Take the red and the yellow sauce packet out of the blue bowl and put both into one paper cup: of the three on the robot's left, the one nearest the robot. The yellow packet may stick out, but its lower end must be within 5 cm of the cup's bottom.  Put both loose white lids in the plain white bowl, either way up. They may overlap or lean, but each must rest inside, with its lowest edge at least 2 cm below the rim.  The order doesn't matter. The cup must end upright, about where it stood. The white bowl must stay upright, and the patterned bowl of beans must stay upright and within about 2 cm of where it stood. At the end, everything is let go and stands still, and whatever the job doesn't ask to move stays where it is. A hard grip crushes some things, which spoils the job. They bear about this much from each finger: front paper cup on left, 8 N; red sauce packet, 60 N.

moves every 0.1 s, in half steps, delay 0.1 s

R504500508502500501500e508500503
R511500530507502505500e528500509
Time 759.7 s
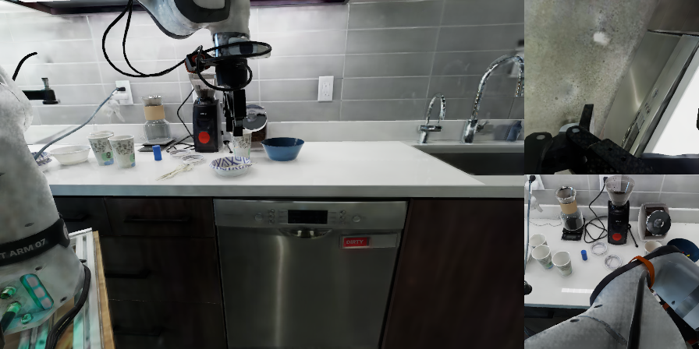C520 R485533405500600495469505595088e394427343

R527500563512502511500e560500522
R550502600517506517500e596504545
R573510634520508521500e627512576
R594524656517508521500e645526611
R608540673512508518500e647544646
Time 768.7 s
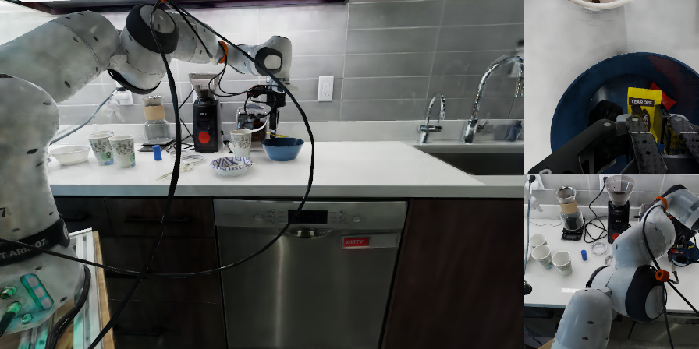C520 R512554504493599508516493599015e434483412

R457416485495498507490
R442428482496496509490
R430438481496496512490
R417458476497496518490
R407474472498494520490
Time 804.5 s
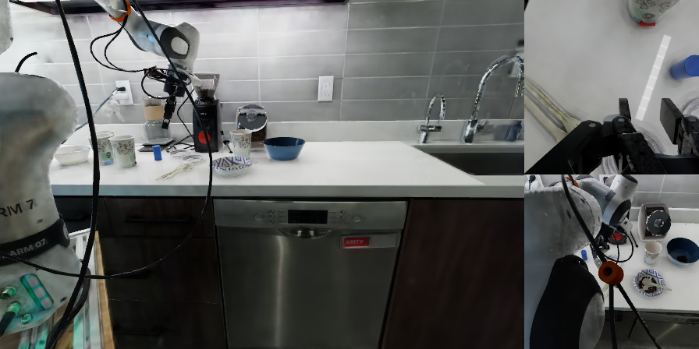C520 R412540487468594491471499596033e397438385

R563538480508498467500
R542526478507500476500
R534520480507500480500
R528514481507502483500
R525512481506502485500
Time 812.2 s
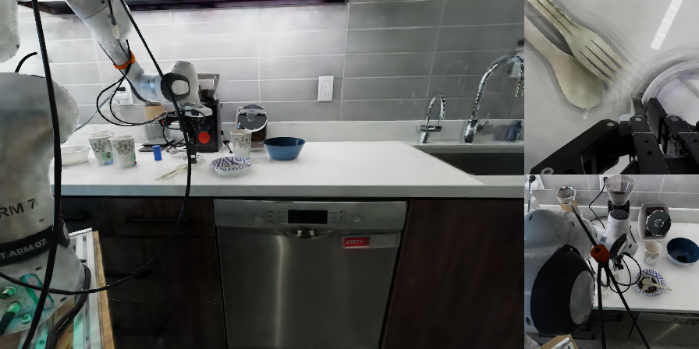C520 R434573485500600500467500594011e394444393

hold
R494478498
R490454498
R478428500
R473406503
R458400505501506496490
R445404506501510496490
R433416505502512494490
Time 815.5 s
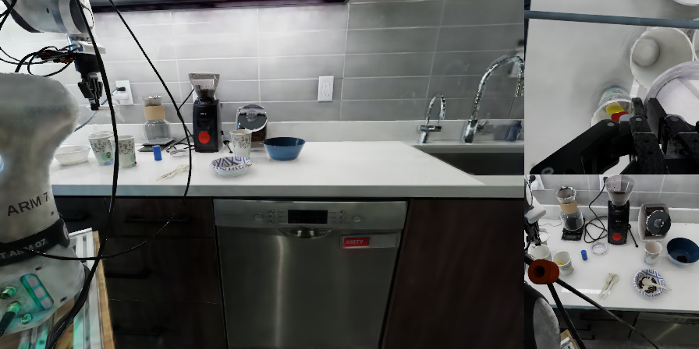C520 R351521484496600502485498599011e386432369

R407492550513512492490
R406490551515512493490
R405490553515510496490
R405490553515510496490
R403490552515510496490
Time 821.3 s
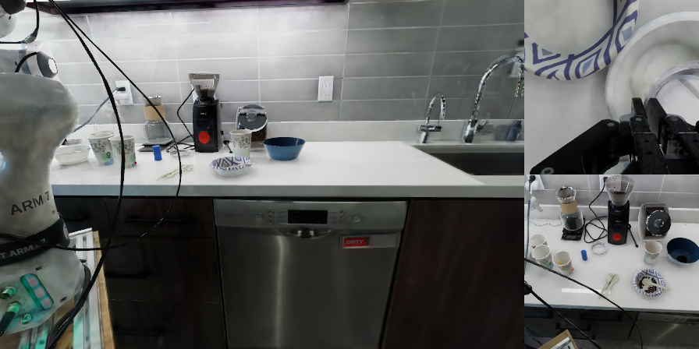C520 R306555494501600498494502600011e356455391

R486544517
R487540515
R487536515
R487534515
R485532514
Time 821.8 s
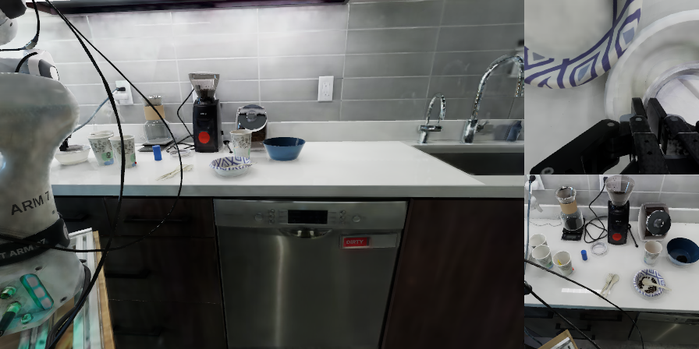C520 R306560494501600499494502600011e355457392

R485532514
R487532515
R487528515
R487522515
R487518515503496502514
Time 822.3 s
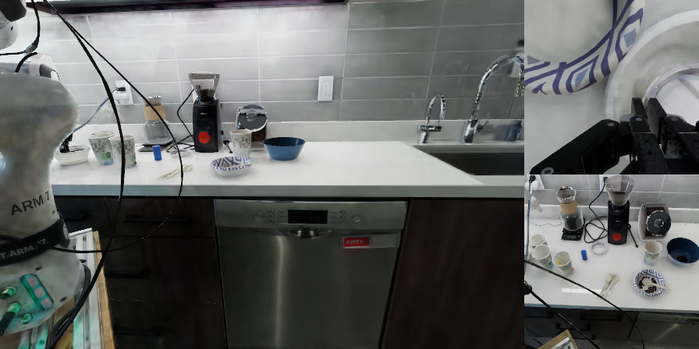C520 R305564494501600499495501600011e354458392

R487514515503496502509
R488512514502496501509
R492508511
R495504511
R498500510
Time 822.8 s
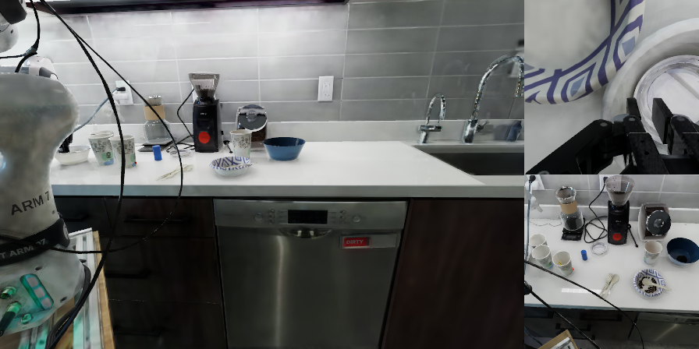C520 R304566494501600500494500600019e354459393

R499498509
R499496504
hold
R501498496
R502500494
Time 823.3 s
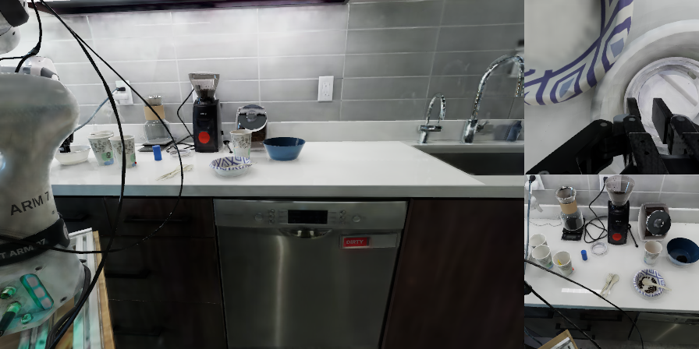C520 R304566496500600500493500600019e354460394

R502500494
R502500494
R502500497
hold
hold
R501458498
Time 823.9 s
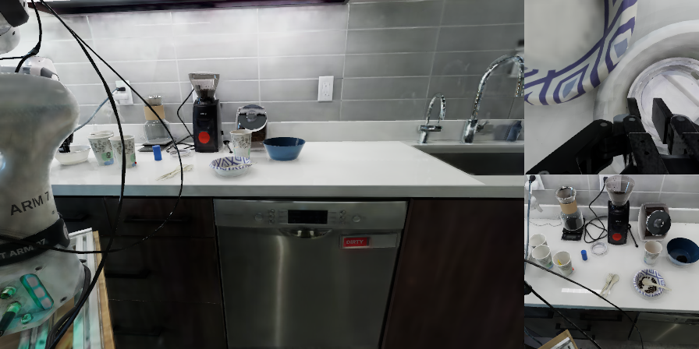C520 R304566496500600500493500600019e354460394

R500418500
R507378500502500501514
R517350497504500501514
R536340494510500500511
R551342489516500499500
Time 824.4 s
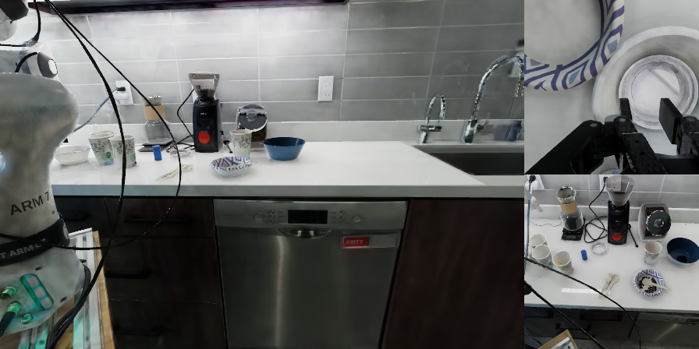C520 R303551497498600500493500600033e356456392

R575358484515500496500
R595378476513500495500
R609422469508500496500
R617458465502498497500
R618486463
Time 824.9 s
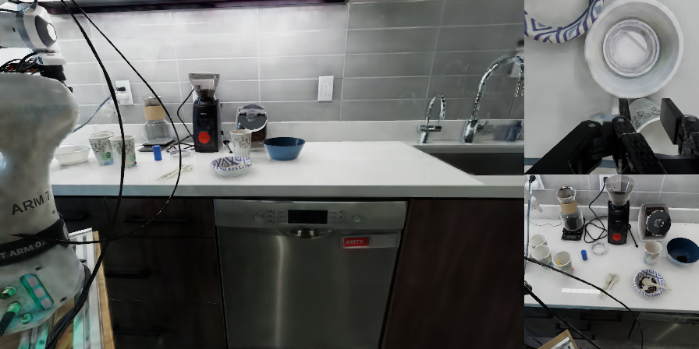C520 R314526499498600508493492599034e364445384

R617500465497496498500
R615506468497496498500
R613506471497494498500
R612504473497494498500
R610504472497494498500
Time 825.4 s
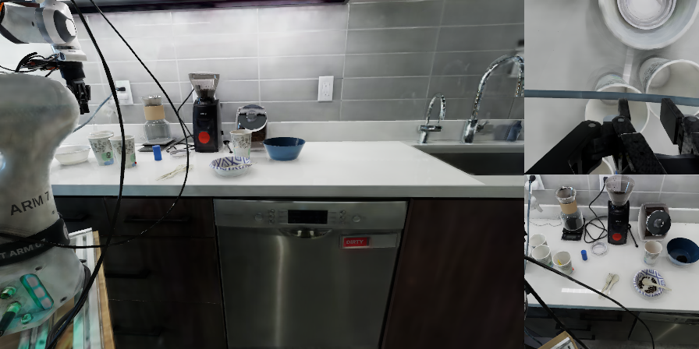C520 R334526496499600505491495600034e372440380

R610502472497496498500
R610504472497496498500
R610506472497494498500
R609508473497494498500
R606516477497494498500
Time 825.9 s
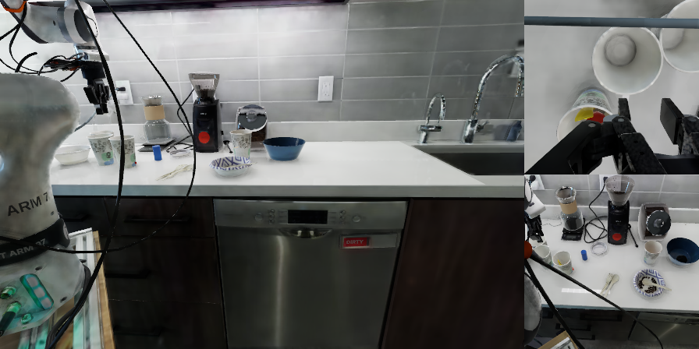C520 R352526496499600502489498599034e378437379

R605522483497492498500
R603526489497492498500
R597534497498492499500
R593540506501492498500
R587546515501492498500
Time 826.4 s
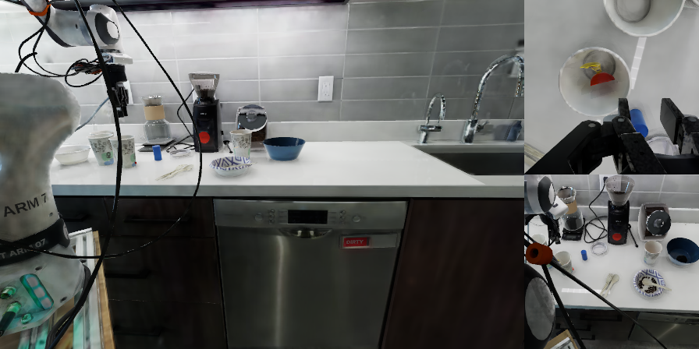C520 R371530496500600499485501599034e382437380

R584554522503492500500
R583558528503492500500
R585560532503492500500
R585558535503492500500
R586554538506494499500
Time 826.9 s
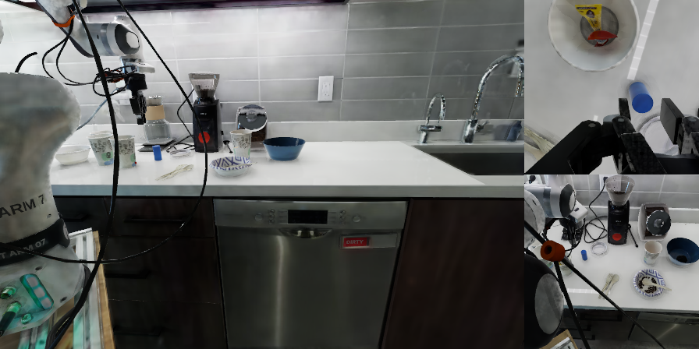C520 R386538499500600498480502598034e384439384

R585550539506494499500
R560536532504496498500
R554532531504496498500
R549528532504496498500
R547528530504496498500
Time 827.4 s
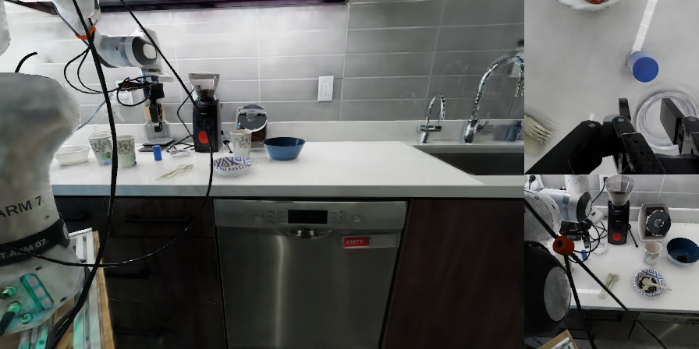C520 R399545503499600498477502597034e385442390

R548526529
R542524527
R534520524
R527516521
R523514519
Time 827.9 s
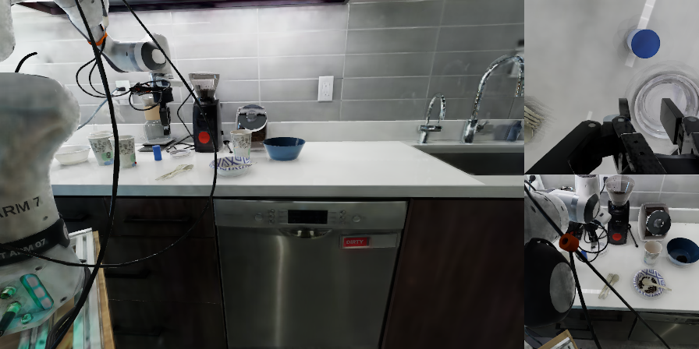C520 R405549505499600498476502597034e386445394

R522514518
R522514518
R525514517
R520512517
R514508515
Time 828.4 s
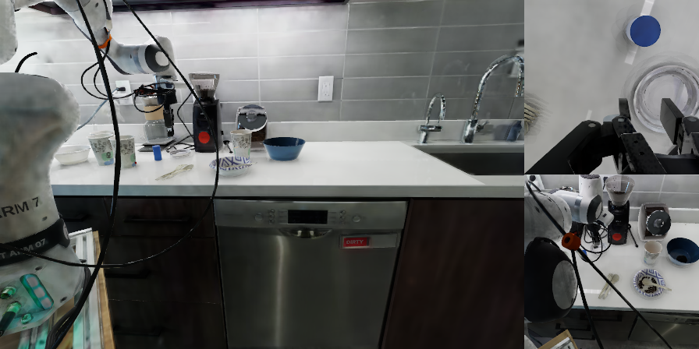C520 R409551507499600498476502597034e386447396

R511506512
R506504512
R508504510
R506504509
R507504507
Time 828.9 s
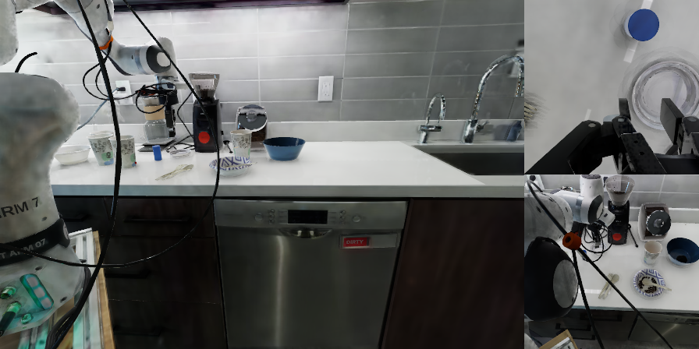C520 R410551508499600498476501597034e386447397

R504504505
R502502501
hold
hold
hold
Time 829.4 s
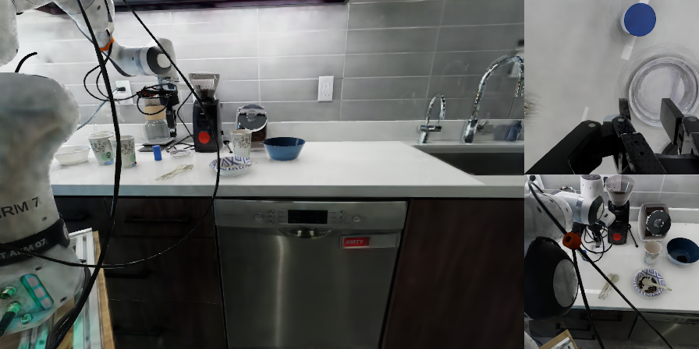C520 R410552509500600500476500597034e386448397

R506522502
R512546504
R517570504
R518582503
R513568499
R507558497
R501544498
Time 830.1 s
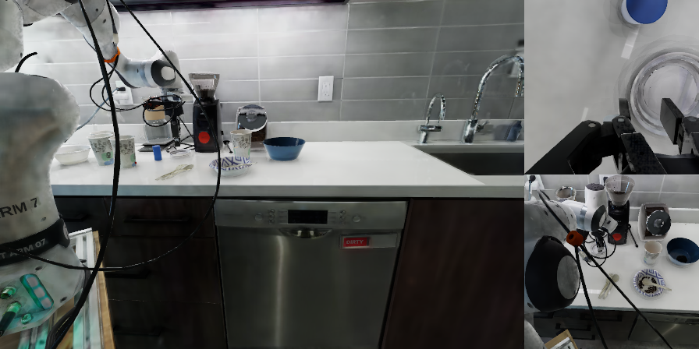C520 R413563510500600500476500597034e386452402

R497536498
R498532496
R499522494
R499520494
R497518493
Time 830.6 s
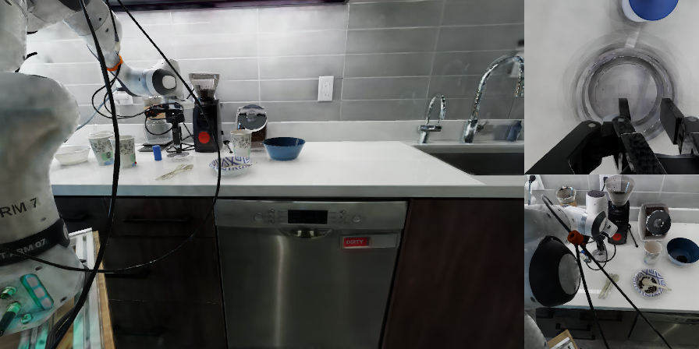C520 R413569510500600499476501597034e386455405

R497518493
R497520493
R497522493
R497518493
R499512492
